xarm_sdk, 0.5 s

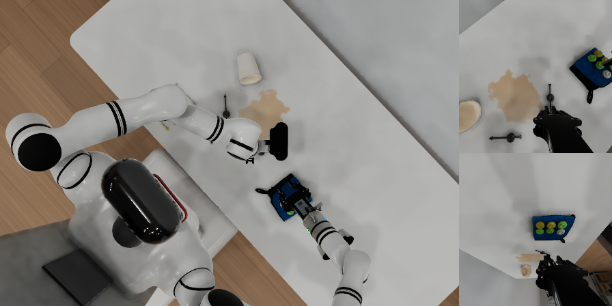R 294 -206 91, 14 68 -71, -98 21 0, 29. L 310 -54 21, 8 -7 -99, -74 -67 -1, 13. Camera 197 -74 1321, 5 5 -100, 69 -72 0
right.set_servo_cartesian([293.7, -205.8, 90.5, -180.0, 44.4, -101.9])
right.set_gripper_position(399)
left.set_servo_cartesian([310.4, -54.2, 21.0, -179.4, -6.2, -47.7])
left.set_gripper_position(177)

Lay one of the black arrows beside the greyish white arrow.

right.set_servo_cartesian([293.6, -205.8, 90.6, -180.0, 44.4, -101.9])
right.set_gripper_position(379)
left.set_servo_cartesian([306.8, -56.2, 7.7, -179.7, -5.8, -47.1])
left.set_gripper_position(0)
